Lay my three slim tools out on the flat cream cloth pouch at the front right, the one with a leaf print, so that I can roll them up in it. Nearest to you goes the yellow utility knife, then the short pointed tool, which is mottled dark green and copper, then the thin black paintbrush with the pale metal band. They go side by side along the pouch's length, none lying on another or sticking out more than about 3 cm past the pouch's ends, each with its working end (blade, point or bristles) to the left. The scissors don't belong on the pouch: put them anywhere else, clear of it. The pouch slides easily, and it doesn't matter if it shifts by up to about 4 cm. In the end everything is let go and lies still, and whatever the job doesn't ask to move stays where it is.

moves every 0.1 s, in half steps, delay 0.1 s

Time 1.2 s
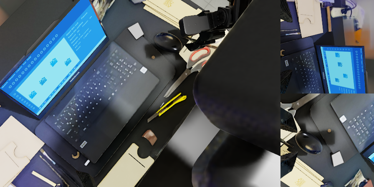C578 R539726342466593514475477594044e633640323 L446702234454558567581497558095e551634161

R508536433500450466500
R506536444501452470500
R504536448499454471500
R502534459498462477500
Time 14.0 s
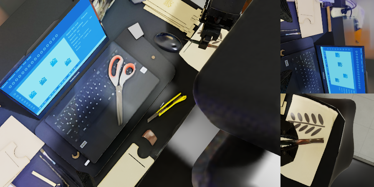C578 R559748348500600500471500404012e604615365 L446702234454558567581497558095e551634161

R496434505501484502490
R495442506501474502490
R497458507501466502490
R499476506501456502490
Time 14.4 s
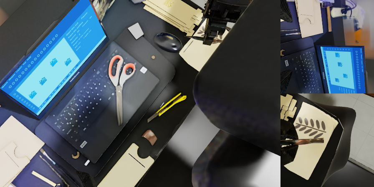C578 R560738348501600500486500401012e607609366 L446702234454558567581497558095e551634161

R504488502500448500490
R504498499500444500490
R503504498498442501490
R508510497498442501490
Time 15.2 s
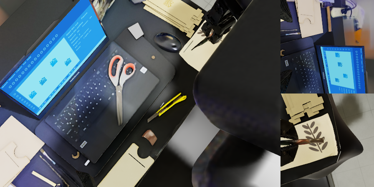C578 R562740350499600501562501422012e605607367 L446702234454558567581497558095e551634161

R510518490499466498490
R509514496500476500490
R503510500500484500490
R501504504500492500490
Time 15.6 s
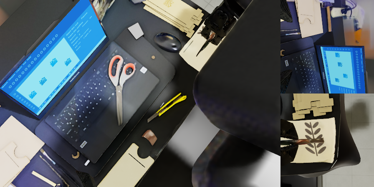C578 R564743349500600500579500438012e605608367 L446702234454558567581497558095e551634161

hold
hold
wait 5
R499508498500502500490
R500516497500504500490
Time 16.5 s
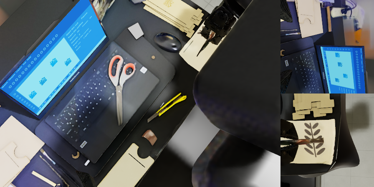C578 R563744349500600500580500440012e604608367 L446702234454558567581497558095e551634161

R501522494500504500490
R501524494500506500490
R500520493
R498514494
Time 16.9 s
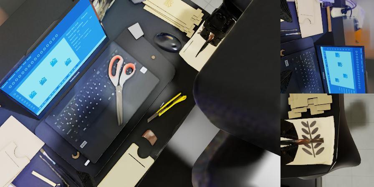C578 R564748349500600501577501437012e603610367 L446702234454558567581497558095e551634161

R499508496499502498514
R498504497500502500512
R499502498500500500509
hold
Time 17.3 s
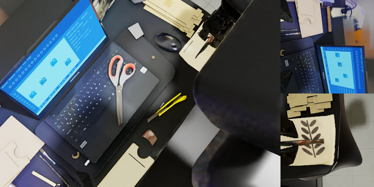C578 R563749349500600500577500436021e602612367 L446702234454558567581497558095e551634161

hold
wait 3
R498486497
R495472493
R484460477500502500500
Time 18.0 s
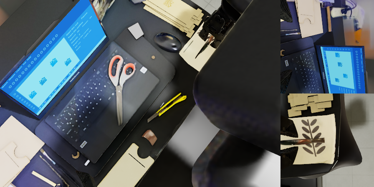C578 R564748348500600500577500436022e601612367 L446702234454558567581497558095e551634161

R474458460500504500500
R449468428500506503522
R436482408500506503522
R430496385497506502516
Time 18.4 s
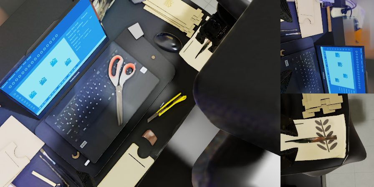C578 R558741339501600502574501433033e598613366 L446702234454558567581497558095e551634161

R428504379497508502506
R427506375496508501500
R428506372496508501500
R430506378496508501500
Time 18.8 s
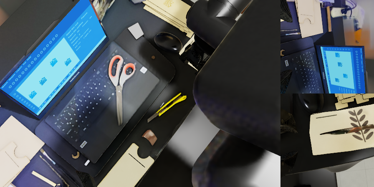C578 R544741318500600502569501428043e584629360 L446702234454558567581497558095e551634161

R437506381496508501500e430570430
R448510400496508501500e434548442
R452512423498506501500
R469516451
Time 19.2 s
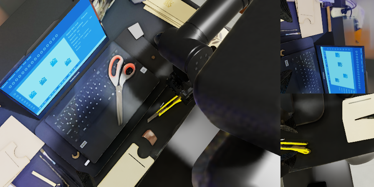C578 R532742298500600501565501424043e572642347 L446702234454558567581497558095e551634161

R484518464e465502486
R495512486e474490501
R493502505
R496498505
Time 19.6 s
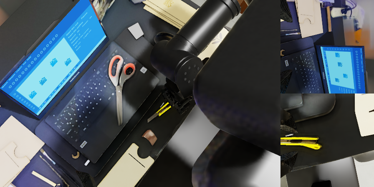C578 R529745292500600500564500424043e566644343 L446702234454558567581497558095e551634161

hold
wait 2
R498504497
R495510493
R494518492
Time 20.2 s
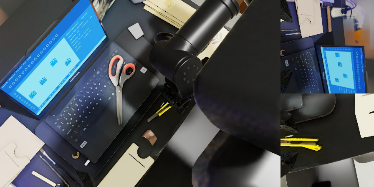C578 R529746292500600501565501424043e565644343 L446702234454558567581497558095e551634161

R497524495e478490504
R500522497e477486506
R497516507
R498508504500502500460
